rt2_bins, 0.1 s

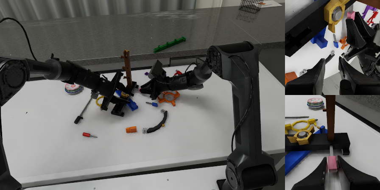R 434 -70 30, 35 81 -47, 92 -39 0, 13. L 341 -6 79, 8 -76 -65, 57 -50 65, 24. Camera -172 -31 582, 72 -4 -70, -9 -99 -4

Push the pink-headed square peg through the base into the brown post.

0 129 129 128 128 128 128 255 128 128 128 128 128 128 191
